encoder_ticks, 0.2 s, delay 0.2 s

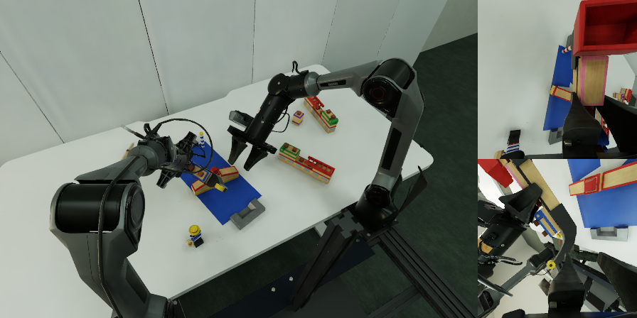R joints 24 101 -65 52 65 4, 247 -29 190, -24 69 -68, -23 -72 -65, 50. L joints -29 96 -55 -8 20 -51, 351 100 153, 44 -31 -84, 37 -79 48, 31. Camera -179 207 804, 55 -30 -78, -48 -88 0
2321,3202,1309,2634,2782,2097,50,1721,3142,1424,1953,2278,1468,31

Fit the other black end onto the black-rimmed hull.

2315,3200,1308,2615,2803,2101,51,1924,3179,1406,1819,2376,1850,0
